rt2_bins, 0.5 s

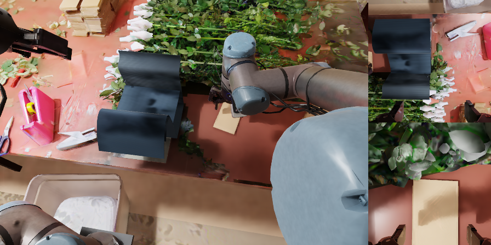R 517 -22 32, 0 1 -100, -25 -97 -1, 88. L 375 360 429, 48 -1 -88, 2 100 0, 87. Camera 71 2 757, 46 16 -87, 16 -98 -9

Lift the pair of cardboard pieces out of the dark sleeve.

0 119 130 133 128 128 128 0 128 128 128 128 128 128 1
